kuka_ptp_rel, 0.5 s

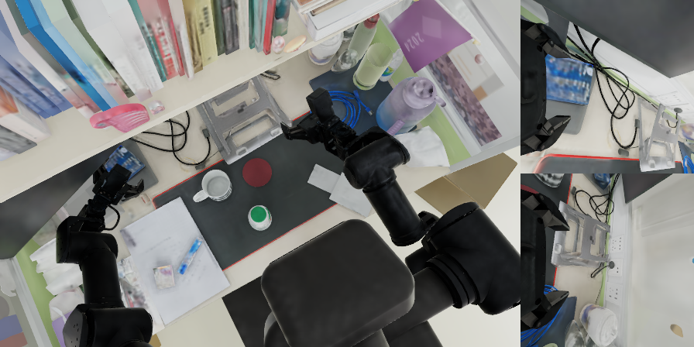R joints 14 -8 1 -123 -6 55 6, 446 -215 145, 78 16 -61, 16 -99 -5, 107. L joints -32 32 -43 -40 1 -13 -32, 564 286 36, 57 -47 -68, -81 -46 -36, 106. Camera 168 48 1154, 17 -9 -98, -48 -88 0

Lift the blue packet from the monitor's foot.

L: PTP_REL {A1 -3.60, A2 -3.63, A3 -0.10, A4 10.08, A5 -1.67, A6 -5.71, A7 -0.06}
L: GRIP(84.3)
